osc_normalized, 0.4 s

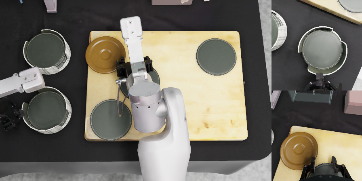R 486 -166 54, 67 16 -72, 21 -98 -1, 39. L 340 108 44, 11 -24 -97, -90 -43 0, 0. Camera 157 -201 873, 29 3 -96, 3 -100 -2

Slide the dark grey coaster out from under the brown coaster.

[-0.028, 0.072, -0.001, 0.021, -0.025, 0.443, -0.15, 0.000, 0.000, 0.000, 0.000, 0.000, 0.000, 1.00]
